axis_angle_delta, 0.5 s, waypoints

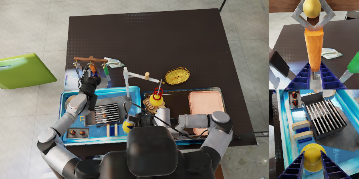R 290 54 148, 18 69 -70, 97 -26 0, 36. L 637 254 193, 93 -15 -33, -15 -99 1, 20. Camera 6 25 1356, 38 -2 -92, -7 -100 -1

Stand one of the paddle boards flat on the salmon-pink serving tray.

right position: 0.1 -0.1 0.0; gripper: 6.0
left gripper: 4.8
